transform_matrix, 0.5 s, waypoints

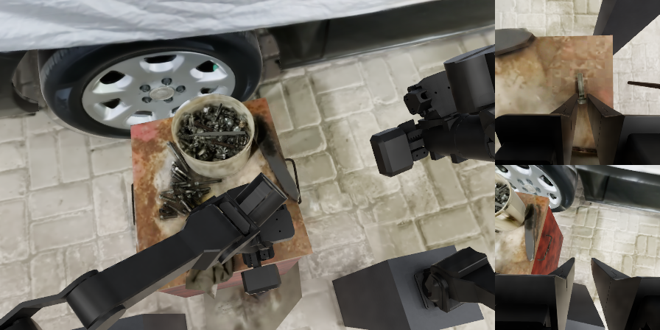R 242 -258 206, 49 9 -87, 18 -98 0, 20. L 154 -11 18, 2 -38 -93, -100 -1 -2, 8. Camera 32 48 759, 35 -8 -93, -21 -98 0
right matrix: 0.853 0.182 0.490 0.242 0.160 -0.983 0.089 -0.258 0.498 0.003 -0.867 0.206; gripper: 0.020
left matrix: 0.006 -1.000 0.021 0.154 -0.927 -0.014 -0.375 -0.011 0.376 -0.017 -0.927 0.018; gripper: 0.008

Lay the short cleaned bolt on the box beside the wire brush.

right matrix: 0.854 0.177 0.490 0.242 0.155 -0.984 0.087 -0.258 0.497 0.002 -0.868 0.206
left matrix: -0.006 -1.000 0.016 0.154 -0.926 0.000 -0.377 -0.011 0.377 -0.018 -0.926 0.018; gripper: 0.048
